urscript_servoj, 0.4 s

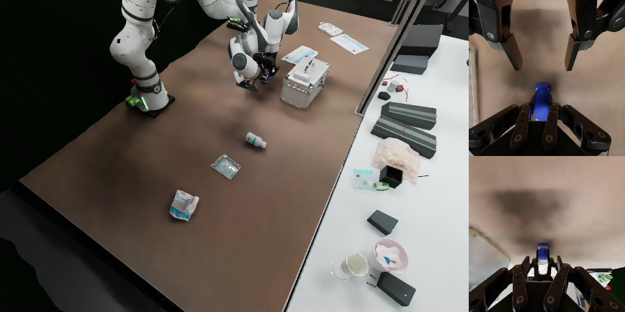R joints 19 28 20 -126 95 152 36, 415 -90 67, -1 73 -68, -100 -1 1, 62. L joints -31 47 -25 -96 27 139 23, 423 -13 22, 1 -4 -100, -100 2 -1, 31. Camera 860 -1137 868, -29 50 -81, 86 51 1
servoj([0.3241, 0.4864, 0.3537, -2.2078, 1.6517, 2.6549, 0.6343]) # right
rq_move(72) # right
servoj([-0.5402, 0.8222, -0.4339, -1.6688, 0.4659, 2.4195, 0.4021]) # left
rq_move(164) # left

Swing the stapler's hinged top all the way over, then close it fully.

servoj([0.3257, 0.4877, 0.3525, -2.2057, 1.6546, 2.6596, 0.6331]) # right
rq_move(74) # right
servoj([-0.5387, 0.8223, -0.4351, -1.6706, 0.4668, 2.4206, 0.4020]) # left
rq_move(73) # left
